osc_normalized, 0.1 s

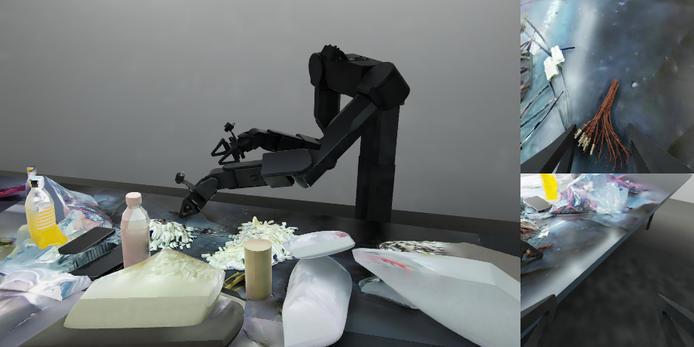R 437 -236 126, 92 -2 -39, -1 -100 2, 99. L 623 -31 15, 59 -32 -74, -47 -88 0, 49. Camera 1005 1739 811, -33 -88 -34, -94 35 0

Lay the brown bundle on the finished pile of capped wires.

[0.000, 0.000, 0.000, 0.000, 0.000, 0.000, -0.99, 0.002, -0.001, 0.009, 0.000, 0.000, 0.000, 0.13]
